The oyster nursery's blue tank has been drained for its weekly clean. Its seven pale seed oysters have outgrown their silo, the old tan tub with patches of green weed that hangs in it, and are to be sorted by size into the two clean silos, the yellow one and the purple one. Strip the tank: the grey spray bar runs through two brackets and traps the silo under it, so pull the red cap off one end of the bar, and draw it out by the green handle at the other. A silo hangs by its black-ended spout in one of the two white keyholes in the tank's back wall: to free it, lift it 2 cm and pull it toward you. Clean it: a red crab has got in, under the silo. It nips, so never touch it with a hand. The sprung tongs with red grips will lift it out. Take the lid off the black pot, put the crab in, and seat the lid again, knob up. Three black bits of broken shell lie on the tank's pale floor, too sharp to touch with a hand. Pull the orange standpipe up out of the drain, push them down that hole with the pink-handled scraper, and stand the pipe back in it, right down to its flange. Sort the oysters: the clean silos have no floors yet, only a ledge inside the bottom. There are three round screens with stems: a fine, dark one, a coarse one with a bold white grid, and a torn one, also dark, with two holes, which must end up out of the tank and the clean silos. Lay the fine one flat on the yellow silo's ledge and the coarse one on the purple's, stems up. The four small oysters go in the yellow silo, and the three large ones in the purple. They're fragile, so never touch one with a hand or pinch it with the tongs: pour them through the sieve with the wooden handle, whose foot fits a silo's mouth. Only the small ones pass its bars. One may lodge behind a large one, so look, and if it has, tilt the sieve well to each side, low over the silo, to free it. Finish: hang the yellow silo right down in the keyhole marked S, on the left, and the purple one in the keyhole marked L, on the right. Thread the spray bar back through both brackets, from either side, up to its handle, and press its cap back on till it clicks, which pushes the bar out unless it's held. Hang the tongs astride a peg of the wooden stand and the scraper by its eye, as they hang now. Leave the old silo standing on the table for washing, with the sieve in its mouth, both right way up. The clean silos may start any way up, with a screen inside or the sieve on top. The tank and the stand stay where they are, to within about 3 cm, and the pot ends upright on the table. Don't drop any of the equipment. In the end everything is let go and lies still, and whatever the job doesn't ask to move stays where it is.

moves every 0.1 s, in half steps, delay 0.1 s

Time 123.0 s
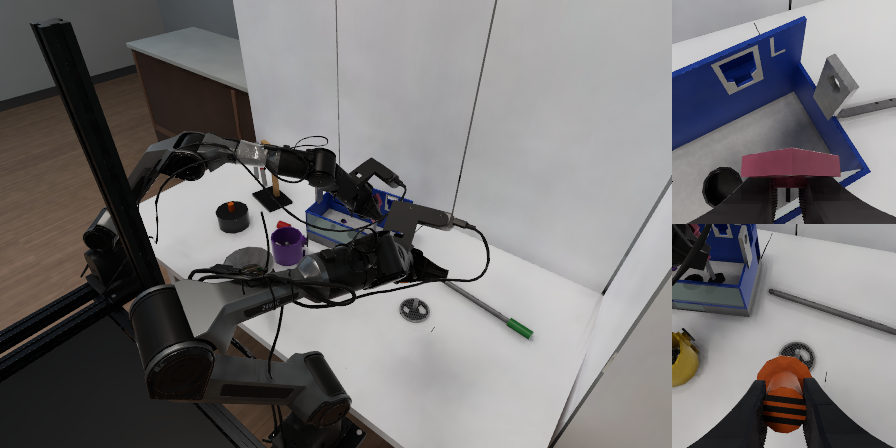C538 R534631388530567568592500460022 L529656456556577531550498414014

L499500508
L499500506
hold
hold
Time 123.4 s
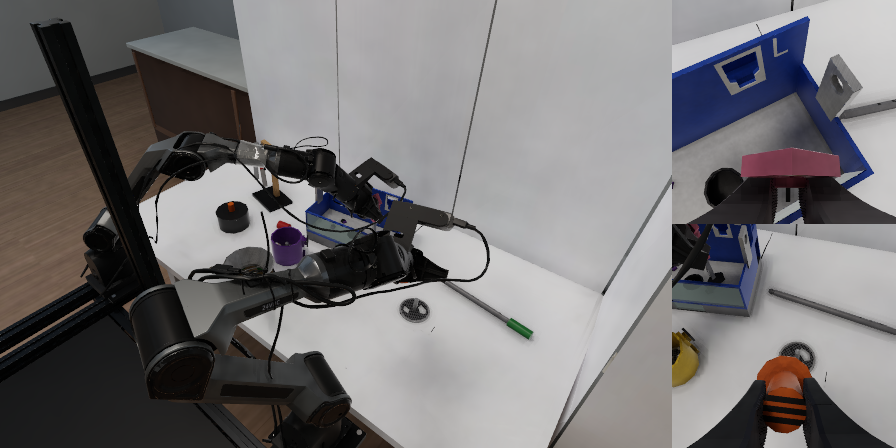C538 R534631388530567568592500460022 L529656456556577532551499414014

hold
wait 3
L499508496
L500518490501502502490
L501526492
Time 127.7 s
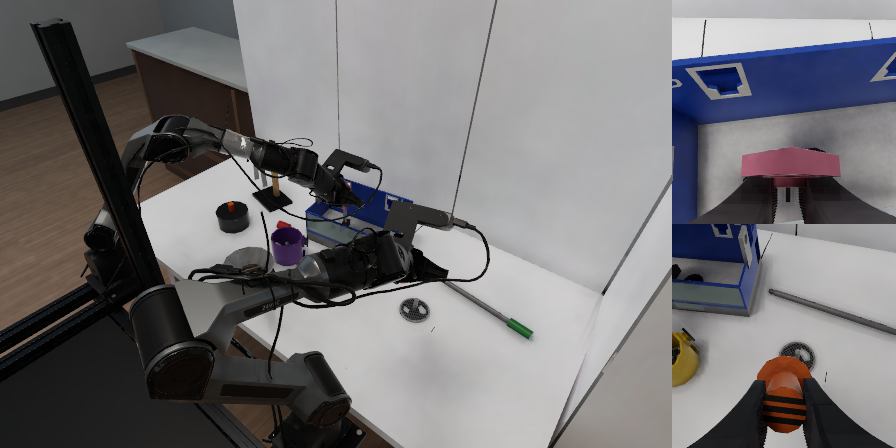C538 R534631388530567568592500460022 L508658473539576551581498442014

L428496539500464503490
L454494525503476503490
L473494514503486503490
L485494507503494503490
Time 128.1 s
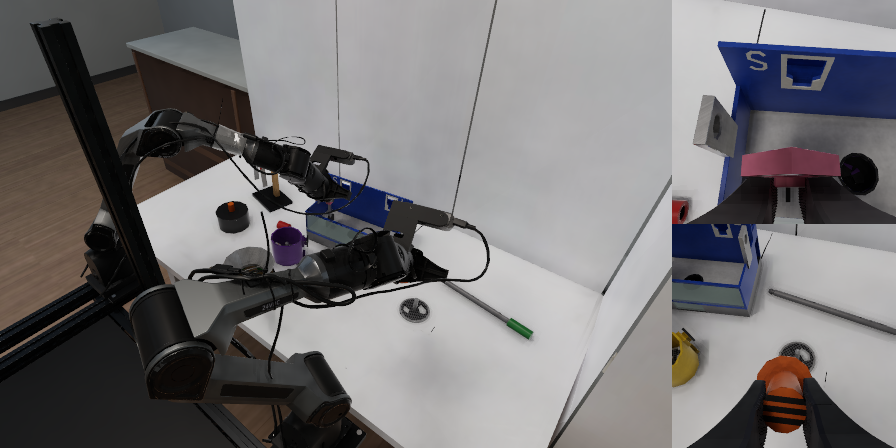C538 R534631388530567568592500460022 L500658478531577556589498454014

L488494505
L490496503
L490494503
L493496504
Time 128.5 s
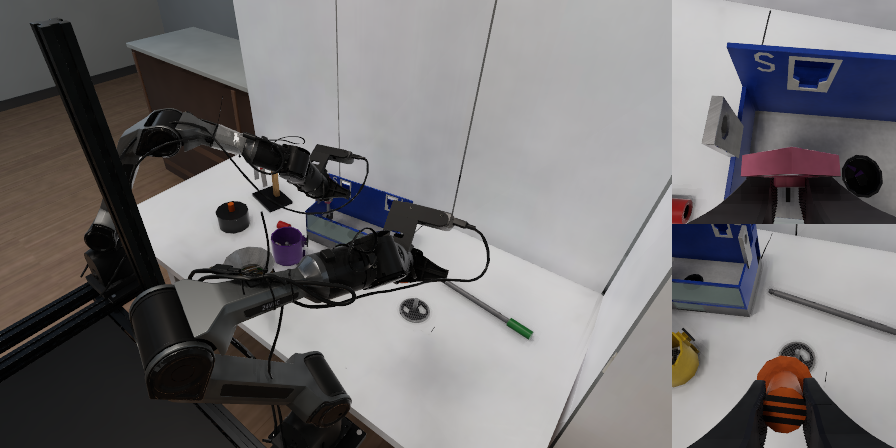C538 R534631388530567568592500460022 L499658478530576557589498455014

L494498502
hold
hold
hold
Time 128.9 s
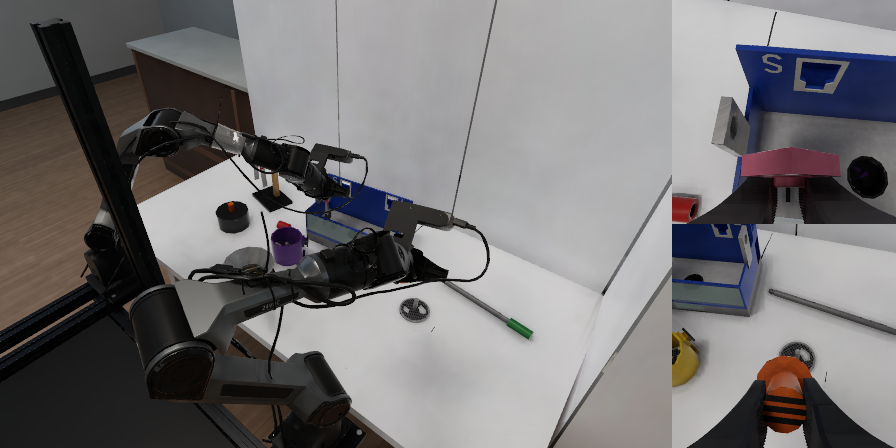C538 R534631388530567568592500460022 L498657479529576558590499456014

hold
L500506497500512500490
L500510497501526502490
L502520496500524500490
L510526497500518497490
L512526498499510496490
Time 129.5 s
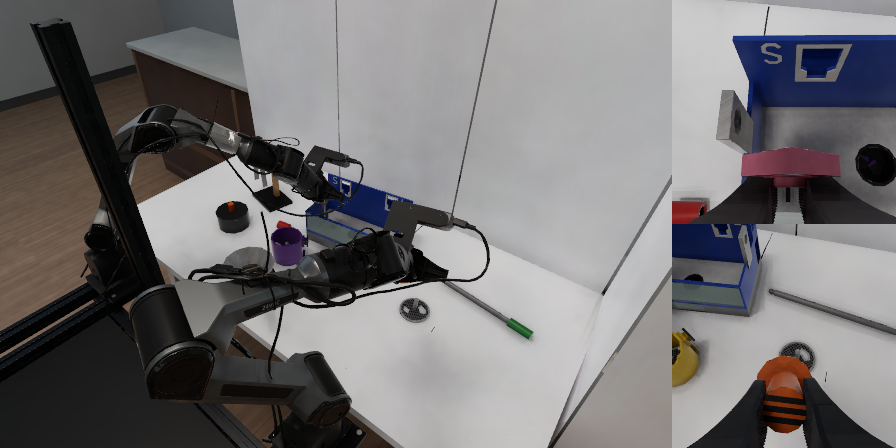C538 R534631388530567568592500460022 L497659478532577555585502448014

L510528497499504496490
L527520488
L540516480
L555512473
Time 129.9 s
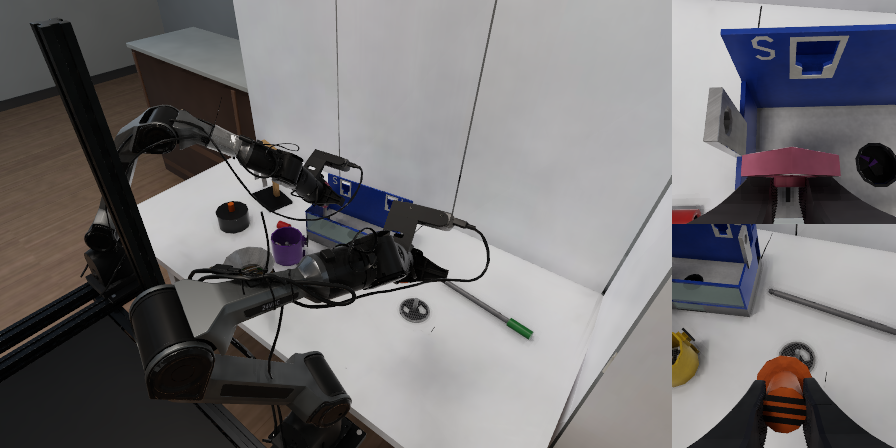C538 R534631388530567568592500460022 L498661478535576555584501446014

L562510465
L562510462
L559510462
L556510464
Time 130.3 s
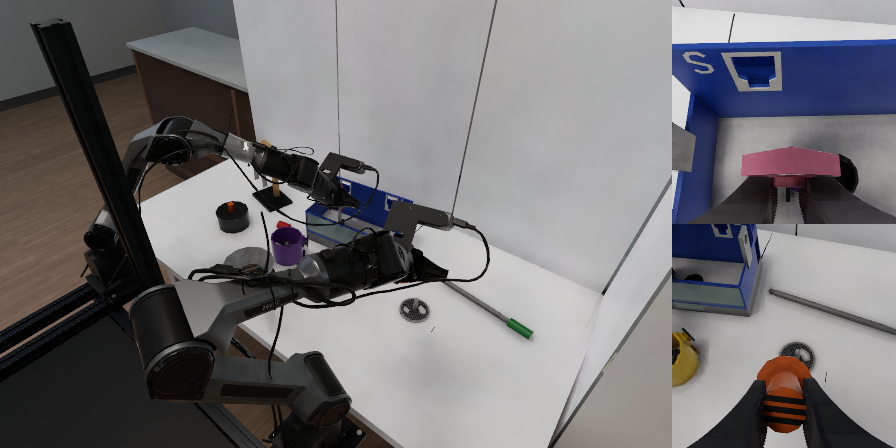C538 R534631388530567568592500460022 L508661475536575555584499446014

L553508467
L534486475
L517462483
L504432489
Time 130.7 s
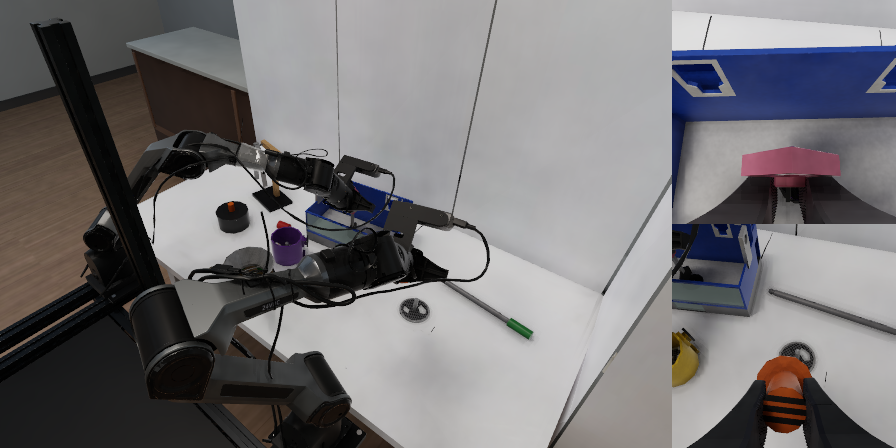C538 R534631388530567568592500460022 L515660471536575555584500446014

L501412489
L477412472
L456418456
L432450440
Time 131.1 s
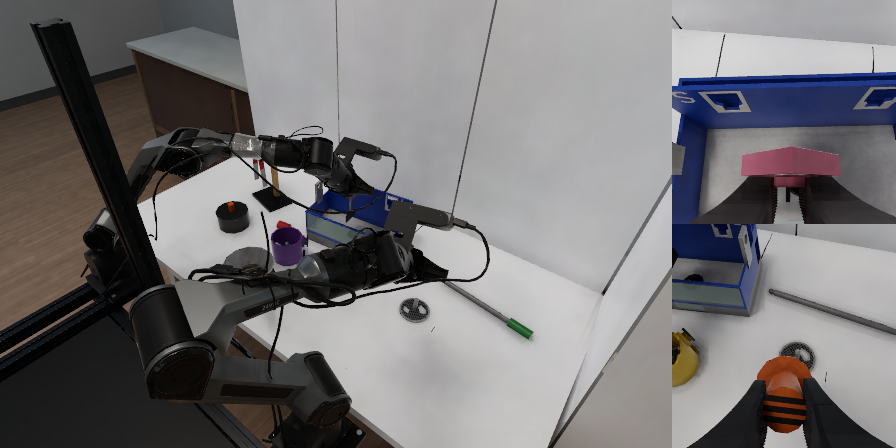C538 R534631388530567568592500460022 L513647470534576556584502446014

L420480428496498498490
L431498438
L452500451
L479498471
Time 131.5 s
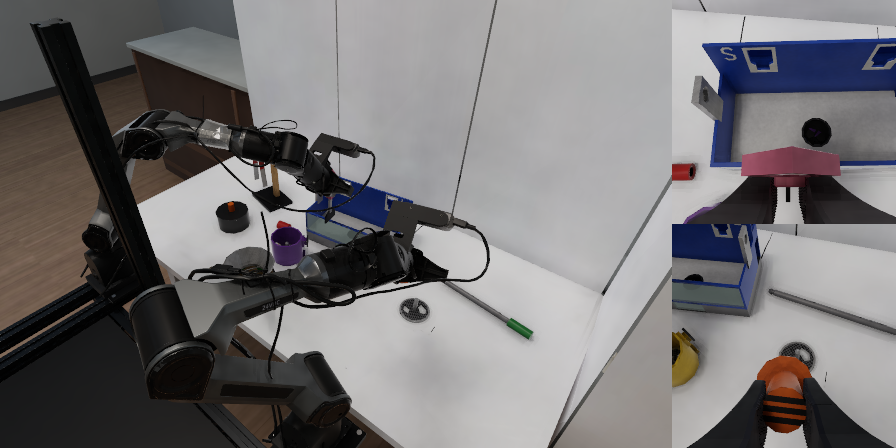C538 R534631388530567568592500460022 L500642460533577555585502447014

L496498485
L506500492
L509500492
L509500492
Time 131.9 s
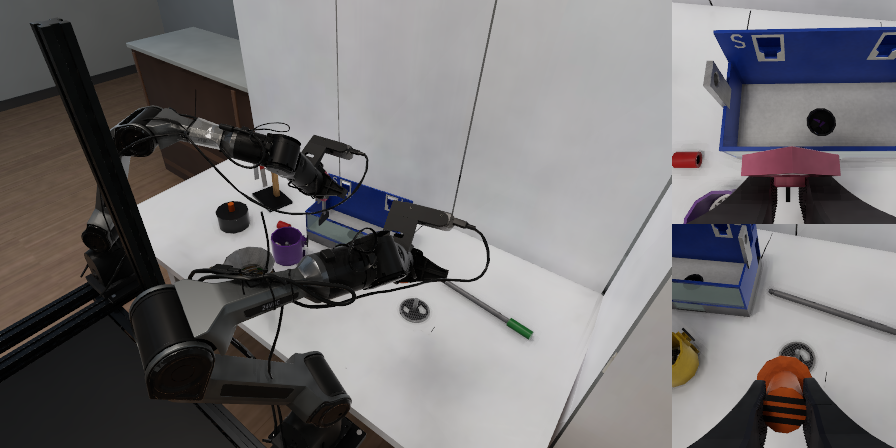C538 R534631388530567568592500460022 L498642459533576556585502448014

L509500492
L508500494
L506500495
hold
hold
